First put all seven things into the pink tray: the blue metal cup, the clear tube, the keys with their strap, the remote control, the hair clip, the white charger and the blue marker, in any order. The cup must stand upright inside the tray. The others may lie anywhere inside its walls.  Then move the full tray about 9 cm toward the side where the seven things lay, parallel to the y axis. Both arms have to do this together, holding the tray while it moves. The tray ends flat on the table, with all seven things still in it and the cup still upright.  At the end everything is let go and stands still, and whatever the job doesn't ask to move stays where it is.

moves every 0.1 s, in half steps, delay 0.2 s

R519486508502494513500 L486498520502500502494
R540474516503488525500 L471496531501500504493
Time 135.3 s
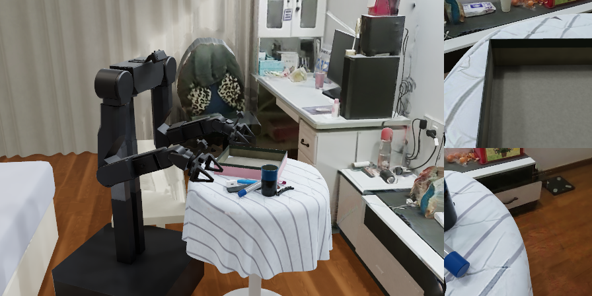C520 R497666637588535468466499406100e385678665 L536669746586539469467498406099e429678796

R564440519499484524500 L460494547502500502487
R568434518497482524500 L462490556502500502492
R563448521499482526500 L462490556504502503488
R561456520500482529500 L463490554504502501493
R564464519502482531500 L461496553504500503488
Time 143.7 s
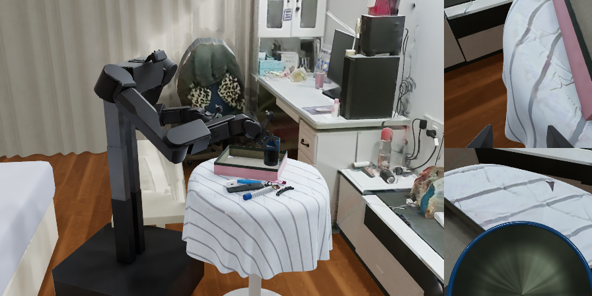C520 R555656695571565529537500407066e460628634 L507674786582550472468500405035e395658827

R519494587498488500490
R521492590498488498490
R521492590498488498490
R518496591496488497490
R517504589496488497490
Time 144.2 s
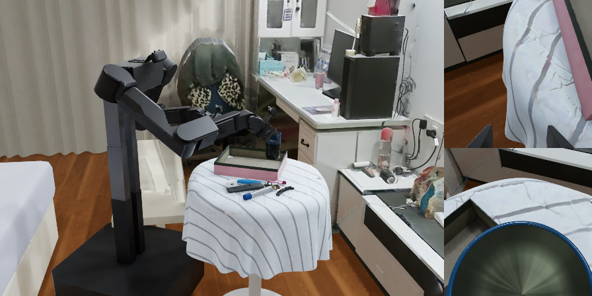C520 R558656713567565536545502411066e467628645 L507674786582550472468500405035e395658827

R517512587496488497490
R515532576496488499490
R514544564496490499490
R511532537496494501490
R504538521
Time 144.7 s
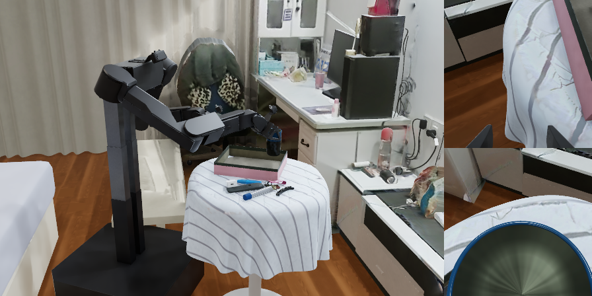C520 R562660731564563543554502416066e473627658 L507674786582550472468500405035e395658827

R501544516498496500490
R498548522498494500490
R493542525498494502490
R493536525
R495528524
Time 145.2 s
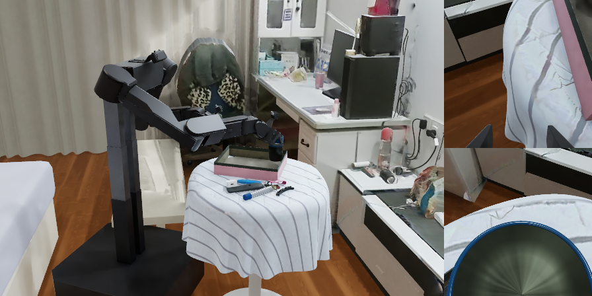C520 R564668733564563544556501417066e474628662 L507674786582550472468500405035e395658827

R493528523
R491524523
R491522523
R493520525
R493520525
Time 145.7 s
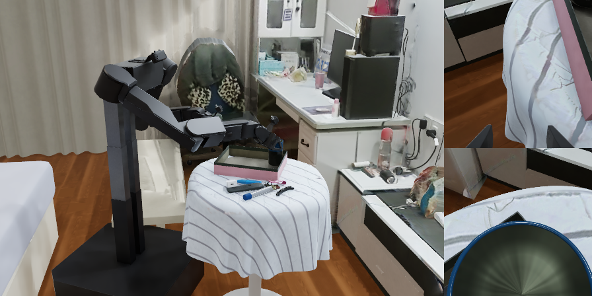C520 R564672733564563544556501417066e474629663 L507674786582550472468500405035e395658827

R493518525
R493516525
R493512525498498502523e507492516
R491510523498498502523e507492514
R489510524496494501521
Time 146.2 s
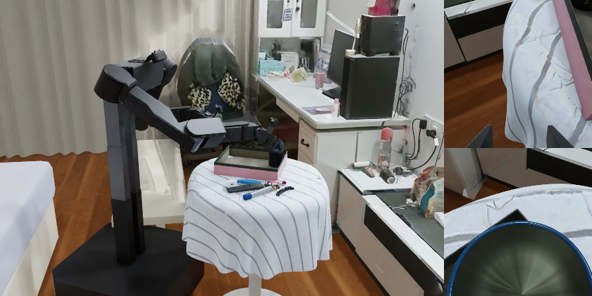C520 R564674733564563544556501417067e474629664 L507674786582550472468500405035e395658827

R496498520498496500505
R497500516
R499498516
R499496516
R500496512
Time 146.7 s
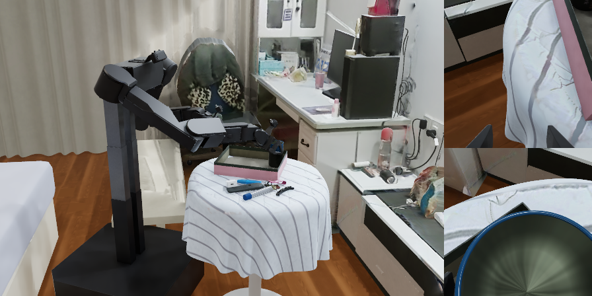C520 R563676734563564544557501418088e474629664 L507674786582550472468500405035e395658827

hold
hold
hold
hold
hold
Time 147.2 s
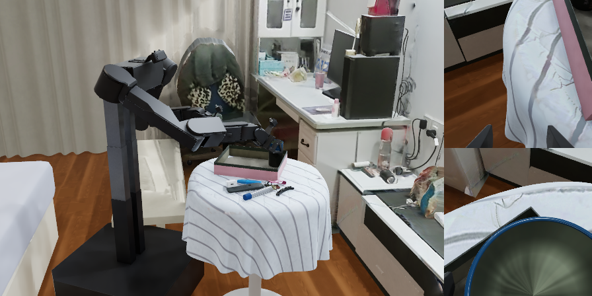C520 R563676735563564544557501418088e475628665 L507674786582550472468500405035e395658827

R500466502
R500434502
R503390505
R504370499
R496396467502502498500
R486430438500504502500
R476468416499504504495
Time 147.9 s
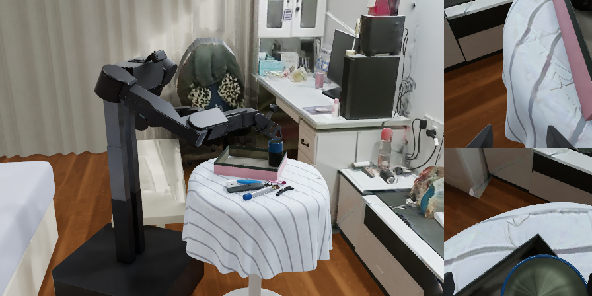C520 R562658739561566544559500419088e476623662 L507674786582550472468500405035e395658827

R473482413499504504495
R468488414499504504495
R465490420499504504500
R463496417499504504500
R463498417499504506500
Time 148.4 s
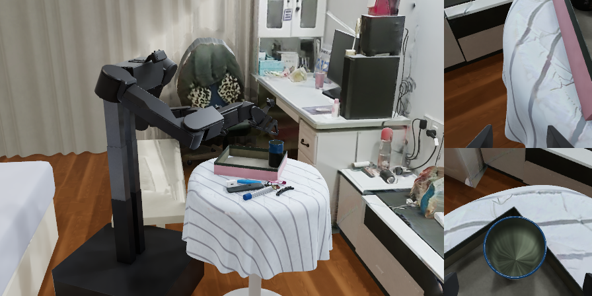C520 R555651724559570541558499418082e472620648 L507674786582550472468500405035e395658827

R463502417499504506495
R463504419501504506495e451520439
R459506418501504506495e449522441
R459510418501504506500
R458510414497504505500
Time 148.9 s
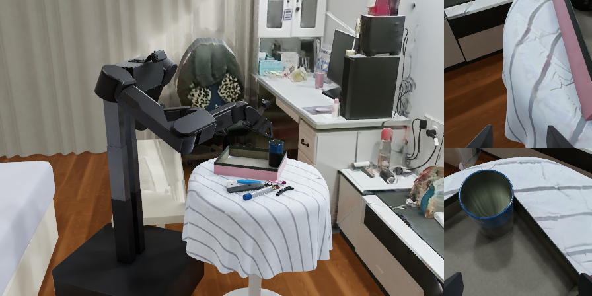C520 R547649708556573538557499418076e465620635 L507674786582550472468500405035e395658827

R460506416499506506500
R457508420498504508495
R457510420498504508495
R460508416499504506495
R458508416498504508500e438508451
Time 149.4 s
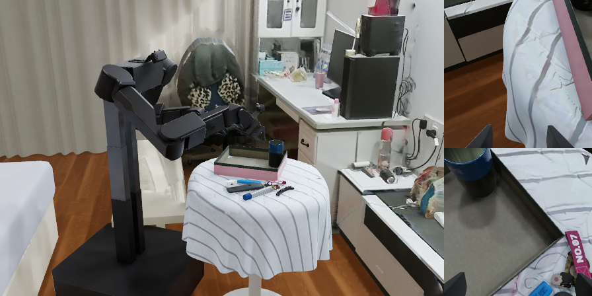C520 R539650692553577535556499417071e455620623 L507674786582550472468500405035e395658827

R458508416498506508500e440510455
R459506420499506506500
R455508420499504506495
R456506416499506506495
R456508416496506507495
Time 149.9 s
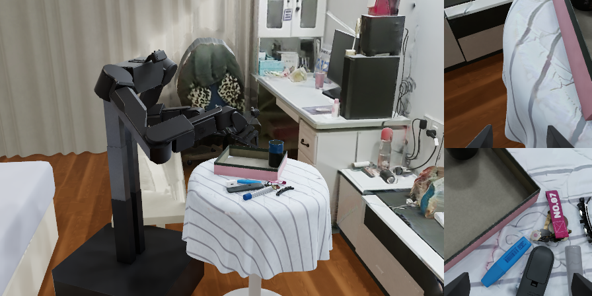C520 R531650676550580533556499417066e444619613 L507674786582550472468500405035e395658827

R455508418496504507500
R455506420499506506500
R455506418497506505500
R453512417496506507495
R457514420498506508495
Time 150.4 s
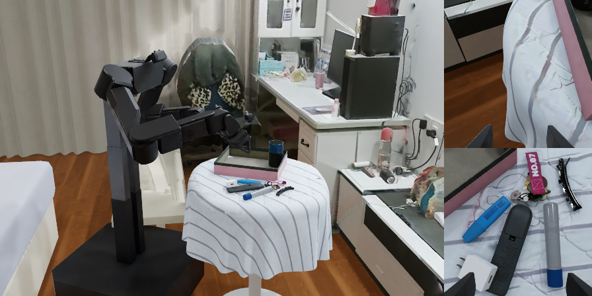C520 R522650659547583530555499417060e433616605 L507674786582550472468500405035e395658827

R468534426498506508495
R479554433496506507500
R495574452498508508500e485530505
R505584466497508505500e496538511
R504558482501506504500
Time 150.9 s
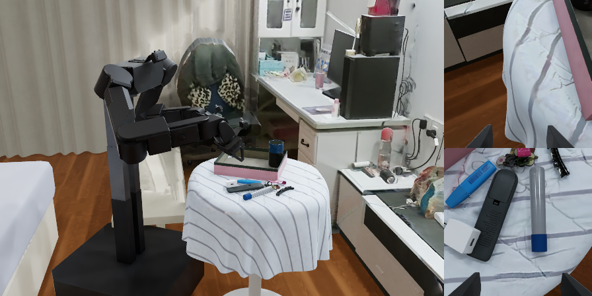C520 R517653648543585529556500417053e425614601 L507674786582550472468500405035e395658827

R509544504502502502495
R513542505502502500495
R511554506
R501548504
R498540502
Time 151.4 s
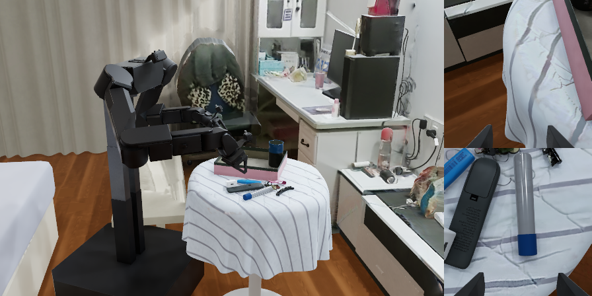C520 R520665645544586527554499416048e426619603 L507674786582550472468500405035e395658827

R502532500
R499536504
R497534504
R496532501
R498530502
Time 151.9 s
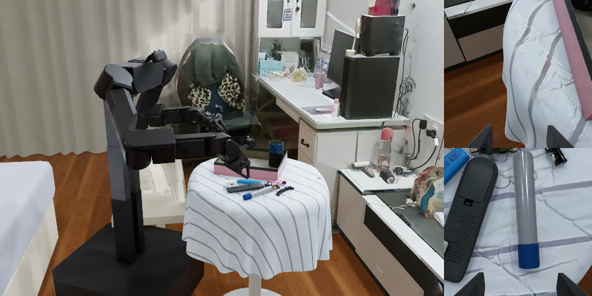C520 R523671646544586527553500415048e429621605 L507674786582550472468500405035e395658827

R498532502
R495532503
R494526501
R492520498
R492516498
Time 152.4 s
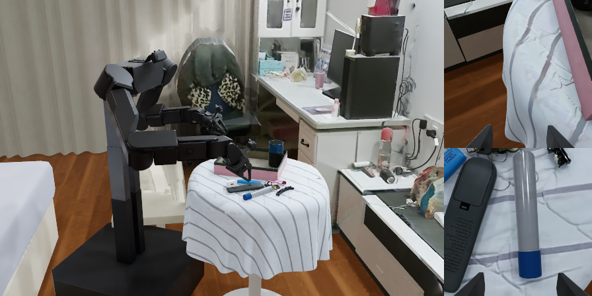C520 R524674647543586527553500415048e431623606 L507674786582550472468500405035e395658827

R490516498
R490516498
R490516498
R492512498
R496506497
hold
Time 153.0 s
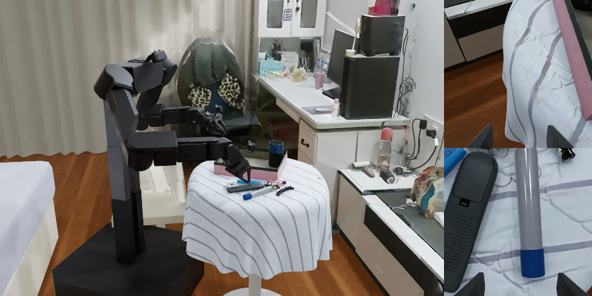C520 R523676647543586527553500415048e431624607 L507674786582550472468500405035e395658827

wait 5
R519516496500492500500
R538534495500486500500
R547550501
R548544514
R537542520
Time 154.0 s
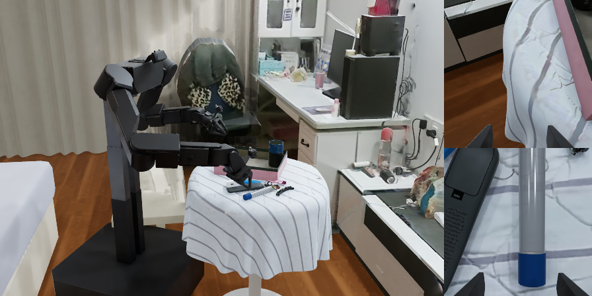C520 R525683647540587530558501419048e434625609 L507674786582550472468500405035e395658827

R531544518
R523534517
R520528514
R515520509
R509520506
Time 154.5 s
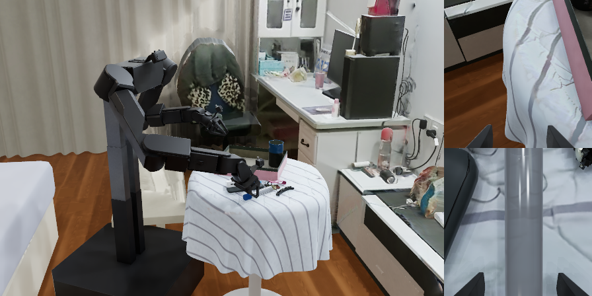C520 R532693650541586529558500418048e442628616 L507674786582550472468500405035e395658827

R507512507498500502460
R504512509498500502460
R500512508500498502466
R497512505499500504477
R497512504499500504478
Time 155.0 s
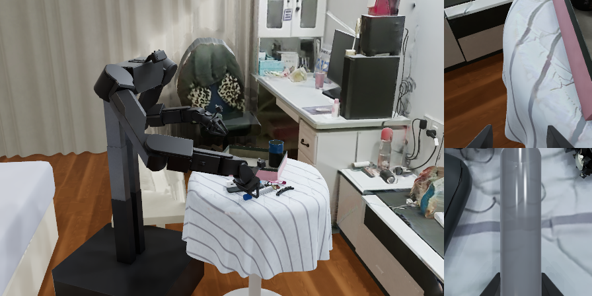C520 R534694651542586530558500419024e443629617 L507674786582550472468500405035e395658827

R499510506500500502478
R499480504
R501452504
R505412503
R511382496
R521398488500500492490e491476482
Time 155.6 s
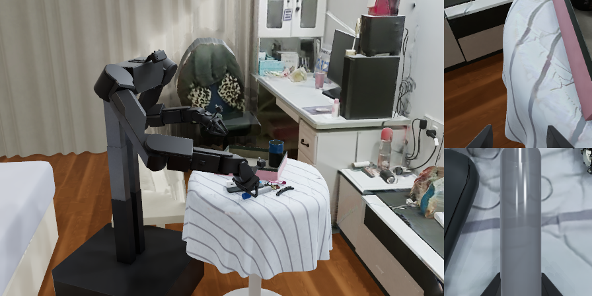C520 R532693652538588529558502419023e443628617 L507674786582550472468500405035e395658827

R518438489500500492490e496490491
R511478498
R504490501
R502492500
R502492500
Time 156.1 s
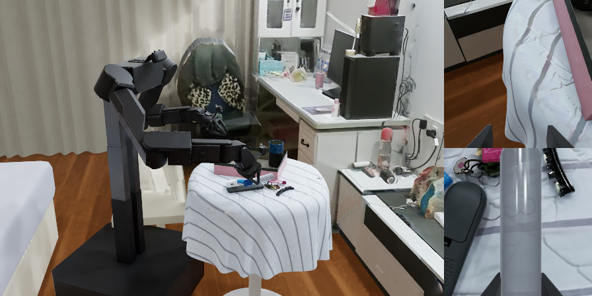C520 R534680651540587529558500419023e442625614 L507674786582550472468500405035e395658827

R504492503
R504492503
R502492500
R502494500
R502496500
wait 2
R502488523500494498490
R501478545500488498490
R500478569500484498490
R505482589502482498490
R506488601502480498490
